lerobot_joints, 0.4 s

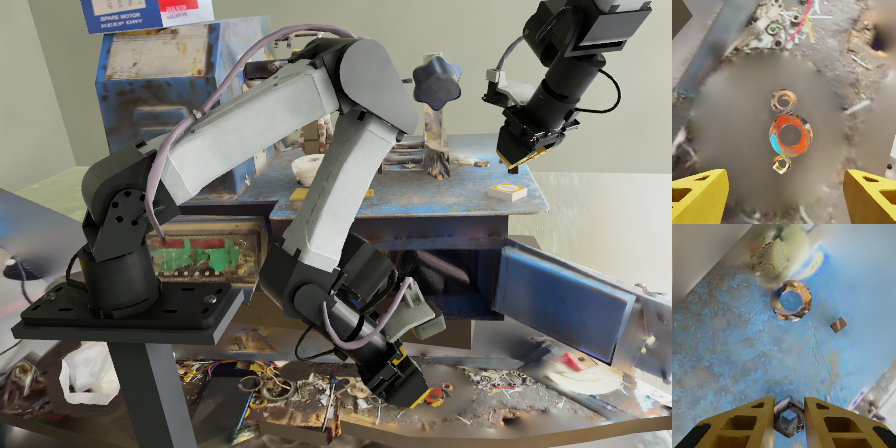R joints 22 114 67 -11 -11 -18, 415 -107 287, 40 38 -84, 68 -73 -1, 14. L joints -49 162 37 73 10 12, 189 49 46, 26 -57 -78, -91 -42 1, 58. Camera -409 4 545, 90 19 -40, 17 -98 -9
{"right_j1.pos": 22.0, "right_j2.pos": 114.5, "right_j3.pos": 66.8, "right_j4.pos": -11.3, "right_j5.pos": -11.2, "right_j6.pos": -18.0, "right_grip.pos": 15, "left_j1.pos": -49.0, "left_j2.pos": 162.3, "left_j3.pos": 36.6, "left_j4.pos": 72.8, "left_j5.pos": 10.3, "left_j6.pos": 12.1, "left_grip.pos": 62}

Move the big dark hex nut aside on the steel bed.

{"right_j1.pos": 22.0, "right_j2.pos": 112.4, "right_j3.pos": 68.1, "right_j4.pos": -13.3, "right_j5.pos": -11.1, "right_j6.pos": -18.1, "right_grip.pos": 46, "left_j1.pos": -49.0, "left_j2.pos": 162.3, "left_j3.pos": 36.7, "left_j4.pos": 72.8, "left_j5.pos": 10.3, "left_j6.pos": 12.1, "left_grip.pos": 61}
